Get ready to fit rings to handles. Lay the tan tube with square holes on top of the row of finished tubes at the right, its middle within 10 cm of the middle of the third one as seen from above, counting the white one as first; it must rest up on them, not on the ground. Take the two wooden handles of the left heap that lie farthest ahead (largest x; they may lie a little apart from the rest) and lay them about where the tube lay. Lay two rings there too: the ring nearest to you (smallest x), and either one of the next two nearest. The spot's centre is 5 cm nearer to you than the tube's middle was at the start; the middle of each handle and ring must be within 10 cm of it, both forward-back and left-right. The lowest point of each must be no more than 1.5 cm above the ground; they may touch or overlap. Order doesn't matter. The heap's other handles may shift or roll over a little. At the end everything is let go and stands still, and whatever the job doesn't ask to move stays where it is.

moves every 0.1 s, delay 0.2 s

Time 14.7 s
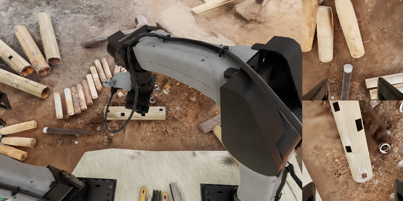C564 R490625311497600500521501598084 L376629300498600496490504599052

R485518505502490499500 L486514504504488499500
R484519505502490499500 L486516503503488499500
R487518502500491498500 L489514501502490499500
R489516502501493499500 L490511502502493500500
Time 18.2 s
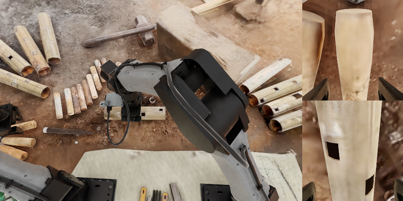C564 R481651313499600502502498600084 L372653299501600500468500595051

R506512496498500497500 L503508501
R505512497497500497500 L501508503
R503509499 L499505504
R501504500 L497501505
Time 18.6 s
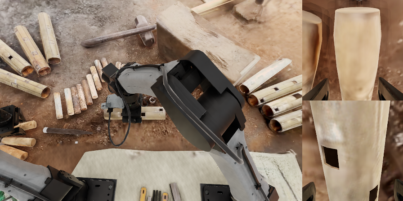C564 R481654312500600501502499600084 L373656298502600499468501595051

L497498505
R502499499 L496498505
R503500499 L497498505
R503500499 L497498504
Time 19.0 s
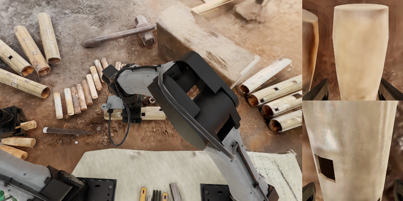C564 R481656313500600501502499600084 L373657298503600499468502595051

R502500499 L497497504
R503500499 L498498503
R502500499 L498498502
hold
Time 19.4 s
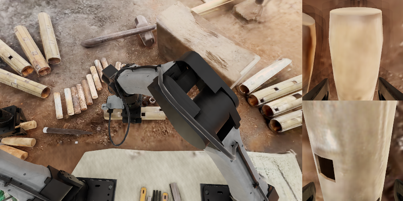C564 R481656313500600501502499600084 L372657299503600500468501595051

hold
hold
hold
R500500500500500500460 L500500499499500500460
R500500500500500500460 L500500499499500500460
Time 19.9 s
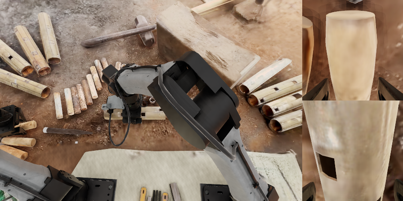C564 R481656312501600500502500600084 L372656299502600500468501595051

R500500500500500500460 L500500499499500500470
R500500500500500500460 L500500500500500500470
R500500500500500500460 L500500500500500500470
R500500500500500500460
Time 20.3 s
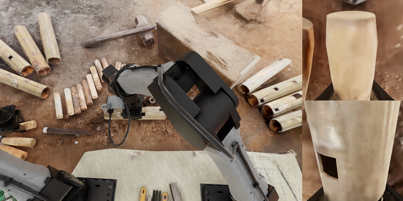C564 R481656312501600500502500600049 L371656299502600500468501595030

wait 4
R497495503 L498496502
R495489505 L495491504
R491478508 L492482507
R488467511 L490475509
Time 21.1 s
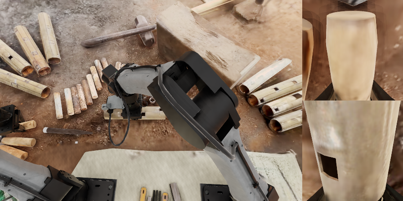C564 R481655312502600499502500600049 L371656300502600500468501595030

R489457511504503503490 L496469507501501502490
R491452510505506505490 L504465504501503503490
R500452504505514504490 L519466500501504502490
R503447503506521506490 L526465500503505504490
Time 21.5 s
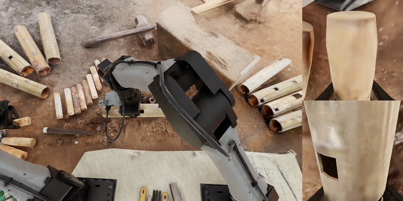C564 R481650313505600496502504600049 L370650301504600498468503595030

R505447503508526507490 L536475498502506502490
R512452498507528506490 L541485496501506501490
R517463495505530505490 L542491498500506500490
R520470494504531504490 L541493500501506501490
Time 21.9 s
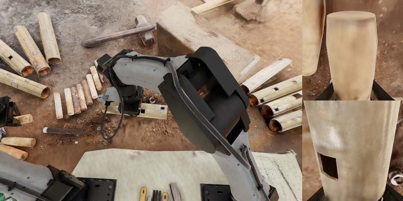C564 R483642311504600497518502598049 L378642301503600499473502596030

R519473495505531504490 L538492503502506502490
R517474497506531505490 L539492502502506502490
R516474497507531506490 L539493502502505502490
R517475497506532505490 L540494501502505502490
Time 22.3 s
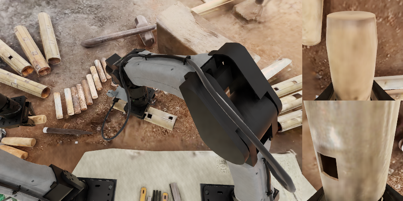C564 R491639307505600496543502590049 L392642301503600497481503598030

R517476497506532505490 L539495501501505501490
R517477498506532505490 L539495501501505501490
R517478498506531505490 L539495501502505501490
R517478498506531504490 L539495500502505501490
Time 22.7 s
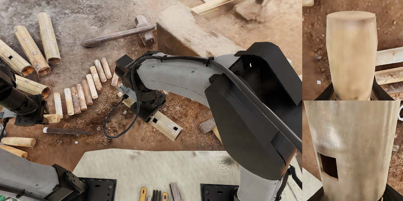C564 R498636304504600496567500574049 L405641302503600497489503599030

R517479498506531504490 L539496500502505501490
R517480498507531504490 L539497500502505501490
R517481498507531504490 L540497500502504501490
R517481498507531504490 L539497499502504501490
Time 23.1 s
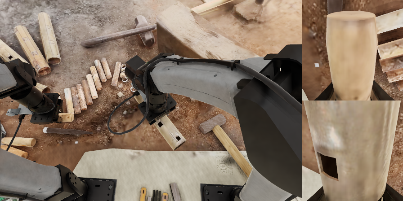C564 R504634301504600497585498553049 L417641303502600497497503600030

R518482499507531504490 L538497499502504501490
R518483499507532503490 L538497499501504500490
R519483499506531503490 L538498499501504500490
R519484499507531502490 L538498498501504500490
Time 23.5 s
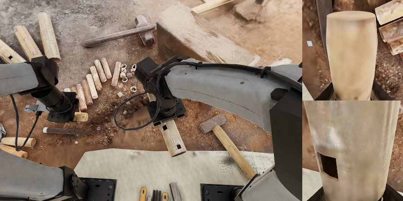C564 R511632298503600497596498528049 L431640304501600497505503600030

R520484499507531502490 L538498497501503500490
R520485498507531502490 L538498497502503500490
R521485499506531502490 L537498497502503500490
R522486499506531501490 L537498497501503500490
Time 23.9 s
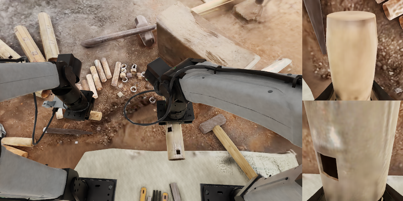C564 R517631296503600498600497500049 L443640306501600497513503599030

R522487498506531501490 L537498498501503500490
R523487497506531501490 L537498500501503500490
R524487497506531500490 L537498503502502500490
R525488497506531500490 L537498505501502500490
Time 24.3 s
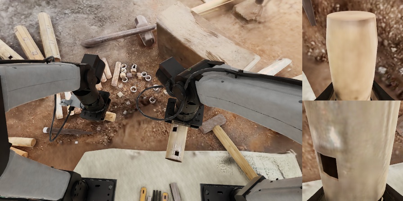C564 R523629295503600499596497472049 L456640305500600497521503598030

R526489498506530499490 L536503503501502500490
R527489497505530499490 L535507504501502500490
R527489498505530499490 L528518501500502500490
R528489498505530499490 L522525503501502500490
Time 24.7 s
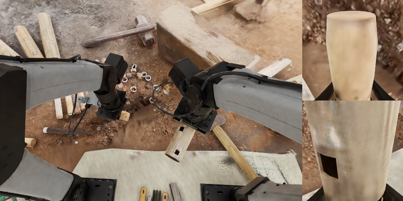C564 R531627293504600500584497446049 L469641306500600498526502596030

R529490498505530499490 L512529501
R530491498505530499490 L505528498
R530491498505530498490 L500524495
R531491498505529498490 L497521490
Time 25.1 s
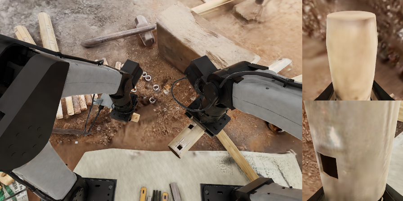C564 R539626292504600499565496424049 L477649308501600500529500596030

R535491499505525498490 L496514488
R539491500504521498490 L496508489
R542491501504514498490 L497505490
R544491502504507498490 L497504491
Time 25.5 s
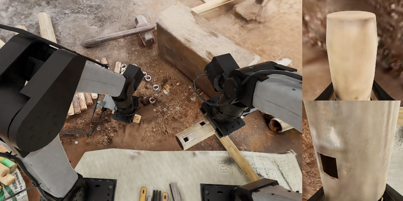C564 R549624291504600498542497409049 L477654309500600500528500596030

R544492502504501498490 L497504491
R544492503503497497490 L497504490
R543492506503495497490 L498503492498500500523
R543491510503495497490 L499501496499500500523
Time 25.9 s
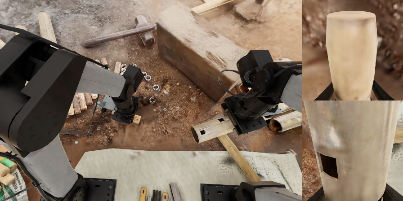C564 R564623292504600498529497404049 L477655308500600499528501596030

R544490516503495497490 L500500499500500500519
R544489519504495497490
R543490521504495497490 L501496501
R543490522504495497490 L503492504
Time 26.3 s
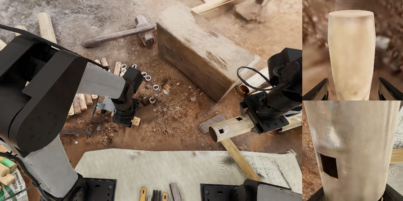C564 R577623293504600497529496404049 L476655307500600498528502596052

R543490525505495497490 L506484510
R543490527505496497490 L509477517
R542490528505496497490 L509469525504501498500
R541491529505497497490 L505464527504502497500
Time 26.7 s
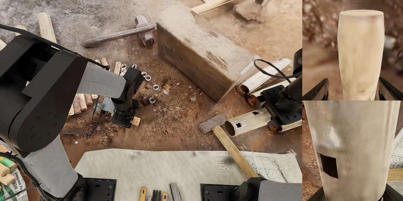C564 R590623298503600496531495405049 L476654306498600495528505596052

R540491529505497497490 L502468532505504497500
R540491530505498497490 L501473540506506497500
R539490530504498497490 L500480544505507497500
R538490530504498498490 L500488543503508498500
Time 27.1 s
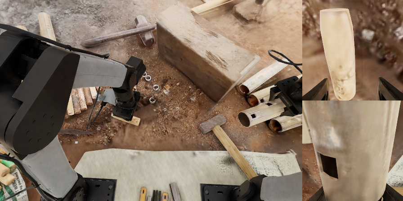C564 R603623306504600497532496405049 L478647311498600496530505595052

R538490529504499498490 L500496540501509499500
R538490529504499498490 L499498538500509500500
R538490529504499498490 L499497540500509499500
R536489528504499497490 L499496540501509499500
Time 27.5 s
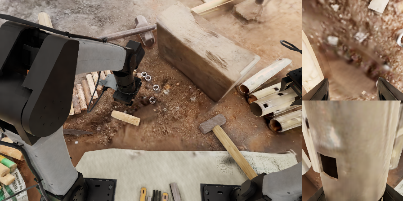C564 R615624315504600498533497406049 L478644324500600498536502593052

R526489521504499497490 L498496530501507499500
R523489518504500497490 L498498525501506499500
R522489516504500498490 L498499522501505499500
R524490517504500497490 L498500523501504499500
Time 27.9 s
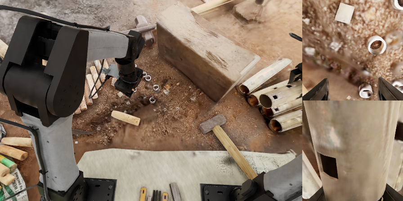C564 R624624322504600498534497406049 L479645333500600498543502590052

R521490514504500498490 L497499520500503500500
R514489510503500498490 L497498516
R512490509504500497490 L496500514
R511491508504500497490 L496501512
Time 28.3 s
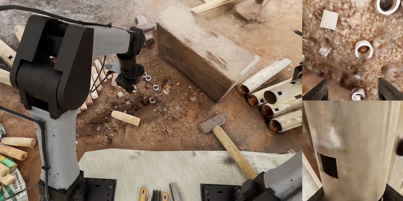C564 R629625325504600498534497406049 L480646338500600498546502589052

R512492508504501497490 L495502511
R512493508504501498490 L495502511501501499500
R512493508504501498490 L496502512
R512493509504501498490 L496502513
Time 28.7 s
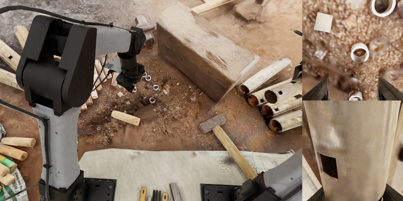C564 R631627327504600498534497406049 L480647339499600497547502588052

R511491508504500497490 L497501513
R509489507504500497490 L497499512
R507487505504500497490 L497498511
R507487505504501497490 L497497511
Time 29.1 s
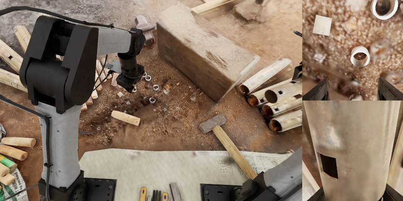C564 R632628328504600498534497406049 L479648340499600497547503588052

R507487505504501497490 L497497511
R507487505504501497490 L497497510
R506488504503501498490 L498498507
R505489503503501498490 L499499503
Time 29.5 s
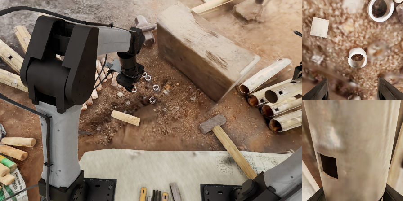C564 R633628328504600498534497406049 L479648341500600497547502588052

R503492502
R500494501
R500494501
R500495501
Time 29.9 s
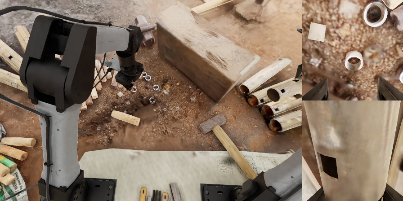C564 R634627329505600500534498406049 L478648343500600498548502588052

R500495501
R500495501
R500495501
R500495501
R500495501
R500496501
R500498500
hold
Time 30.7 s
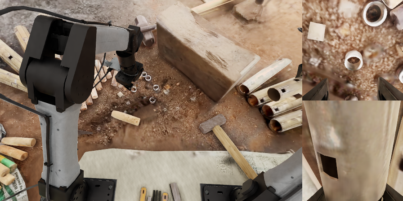C564 R634626329506600500534498406049 L479648343500600498548501588052

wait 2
R499510500 L500509498
R499517500 L499517496
R498518499 L498518493
R495522495497500502490 L497521487496500501500
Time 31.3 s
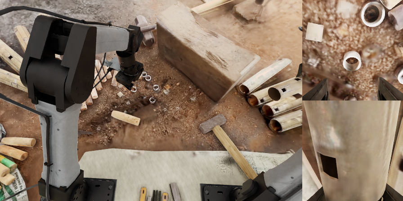C564 R635626330507600502534500406049 L479648344501600500548500588052

R496523496498500502490 L497521488496500501500
R496524496498500502490 L497520490497500501500
R495524494497500503490 L497518489497500501500
R495521494497500503490 L497514489497500501500
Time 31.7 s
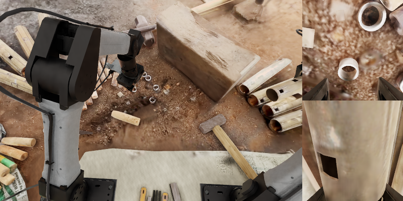C564 R635629330508600503534500406049 L479653344501600500548499588052

R496522495497500502490 L498512491497500501500
R496524494496500502490 L499512494
R495525494496500503490 L500512496
R495525494496500503490 L501509499
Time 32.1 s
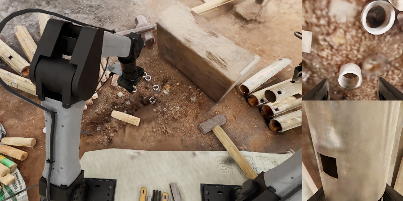C564 R635631330508600504534501406049 L479656343501600499548500588052

R495524494496500503490 L501504502
R494524493496500503490 L502500503
R494523493496500504490 L502500502
R494521493495500504490
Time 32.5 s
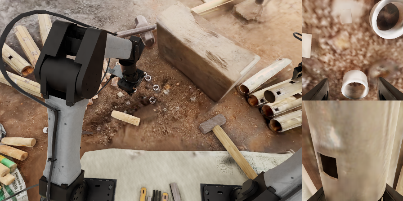C564 R636632330509599505534501406049 L479659342500600497548503588052

R494520493496500503490
R495520493496500503490
R495519494496500503490
R496515496497500503490
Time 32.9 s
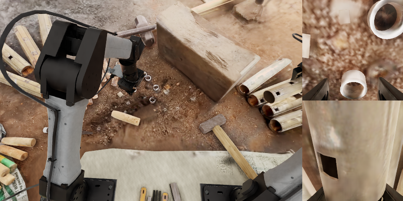C564 R635633330509600504534501406049 L479659343500600497548502588052

R497512497497500502490
R498507498
R499503499
R499502499
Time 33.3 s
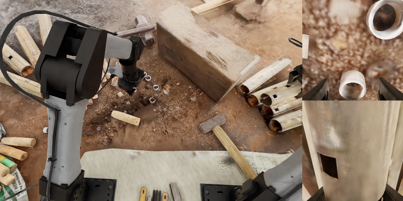C564 R634636329507600502534499406049 L479659343500600498548502588052

R499502499
R499502499
R499502499
R499502499
R499502499
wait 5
R500501499500500500517 L499500500500500500460
R500501499500500500517 L500500500500500500460
R499501499500500500514 L500500500500500500469
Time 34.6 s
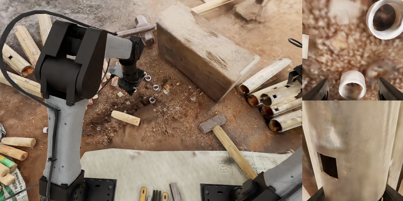C564 R634637329506600501534499406050 L479659343500600498548502588042

L500500500500500500477
L499499500500500500477
L500500500500500500477
L500499500
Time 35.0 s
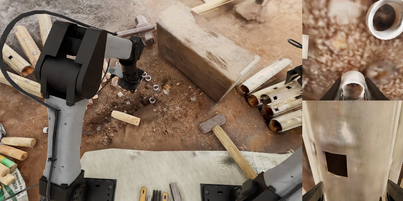C564 R634637328506600501533499406065 L479659343500600498548502588024

R501499501
R501499501
R501499501
R501498501
R501498501
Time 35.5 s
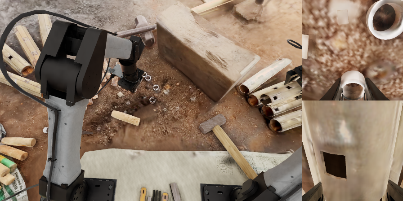C564 R634638328506600501533499406065 L479659343500600498548502588024

R501498501
R501498501
R501498501
R501498501
R501498501
R500498501
R500498501
R501498501
R501498501
R501498501
R501498501
R500498501
R500498501
R501498501
R501498501
R501498501
R501498501
R501498501
R501498501
R502495503 L502495503
R503492504 L503490507
R505488506 L505479511
R506488506 L505472512
R506486506 L504469501
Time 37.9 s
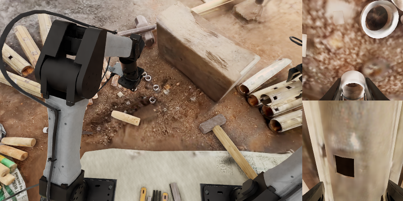C564 R635635330507600503533500406065 L479657344500600498548502588024

R503488502497500502500 L504466491502501500490
R497490497496500503500 L505467477
R495490495497500503500 L506470467
R489491490497500503500 L508482460501501500490
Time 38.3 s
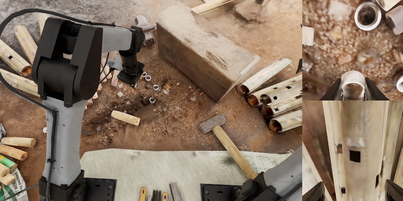C564 R637624333509600504533501406065 L480650344500600497548503588024

R484489487 L509491458
R479487483 L511496458500501500490
R475485480 L512496458
R471490480 L513495460
